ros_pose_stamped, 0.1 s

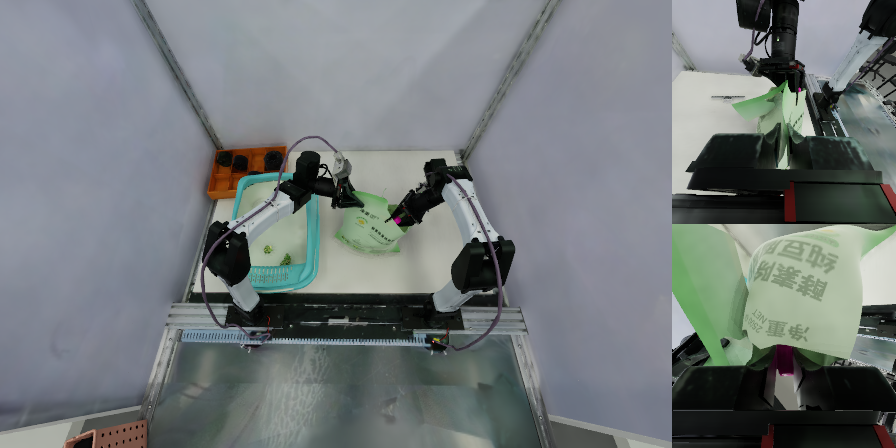R 258 -158 229, 0 63 -77, -61 -62 -50, 21. L 302 -58 279, -14 -98 -13, -98 11 16, 10. Camera -162 -7 970, 49 3 -87, 2 -100 -3
right_pose: {position: {x: 0.2580, y: -0.1575, z: 0.2291}, orientation: {x: -0.892, y: 0.301, z: 0.109, w: 0.318}}
right_gripper: {position: 0.0207}
left_pose: {position: {x: 0.3022, y: -0.0577, z: 0.2794}, orientation: {x: 0.539, y: -0.526, z: 0.391, w: 0.529}}
left_gripper: {position: 0.0099}

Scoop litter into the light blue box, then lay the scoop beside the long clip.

right_pose: {position: {x: 0.2776, y: -0.1547, z: 0.2191}, orientation: {x: -0.933, y: 0.126, z: 0.033, w: 0.336}}
right_gripper: {position: 0.0000}
left_pose: {position: {x: 0.3071, y: -0.0647, z: 0.2776}, orientation: {x: 0.539, y: -0.532, z: 0.402, w: 0.514}}
left_gripper: {position: 0.0004}
